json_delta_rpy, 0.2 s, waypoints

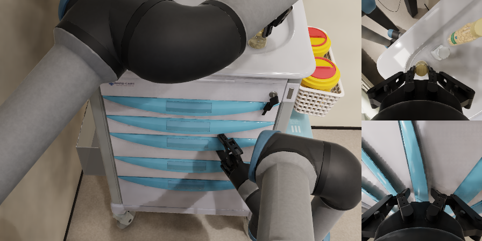R 656 -86 -295, 86 50 5, 4 2 -100, 62. L 766 -160 55, -8 7 -99, 64 77 0, 34. Camera -126 7 703, 66 2 -75, 5 -100 1

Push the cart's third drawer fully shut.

{"right": {"position": {"x": -1.3, "y": 0.6, "z": -3.1}, "rotation": {"roll": 0.0, "pitch": 0.3, "yaw": -0.1}}, "left": {"position": {"x": 0.9, "y": 1.0, "z": -0.9}, "rotation": {"roll": 0.1, "pitch": 0.0, "yaw": 0.0}, "grip": 0.00}}
